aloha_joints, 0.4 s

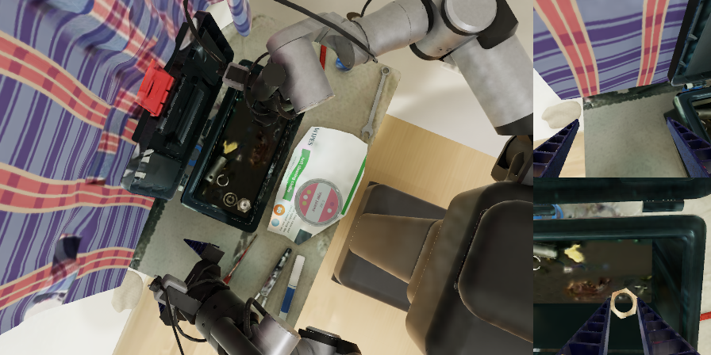R joints -90 -59 63 -84 -86 85 -41, 491 -182 138, 27 4 -96, 0 -100 -5, 31. L joints -43 20 10 -121 21 100 85, 532 205 200, 80 -15 -58, -20 -98 -1, 103. Camera 398 19 984, 3 -6 -100, -93 -38 0
[-0.743, 0.358, 0.175, -2.104, 0.367, 1.748, 1.480, 1.00, -1.578, -1.023, 1.099, -1.473, -1.502, 1.483, -0.721, 0.30]

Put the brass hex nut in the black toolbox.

[-0.743, 0.358, 0.175, -2.104, 0.367, 1.748, 1.480, 1.00, -1.460, -0.944, 1.094, -1.456, -1.402, 1.410, -0.706, 0.00]
